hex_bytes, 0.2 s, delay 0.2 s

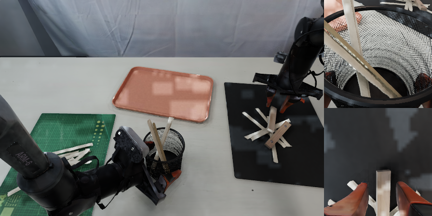R 323 445 445, 0 100 2, 89 0 -45, 27. L -5 447 268, 72 42 56, 61 0 -79, 86. Camera 483, -1 72 70, 100 1 0

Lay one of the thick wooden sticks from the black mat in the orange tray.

7FF80183B800809803C01800800800800800800368
